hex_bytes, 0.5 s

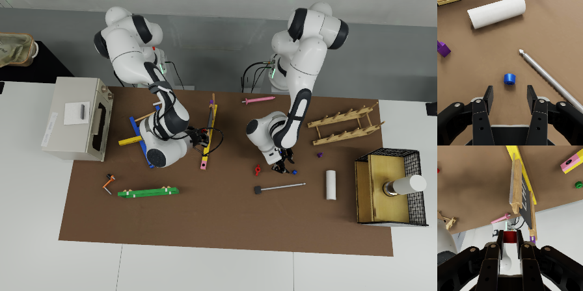R -69 1183 392, 40 77 50, -82 6 57, 21. L 339 1400 285, 61 71 -37, -52 0 -86, 51. Camera 1449, 0 96 27, 100 0 0

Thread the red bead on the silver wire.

8AB86391A81351D869FFE8008008008008008006A7
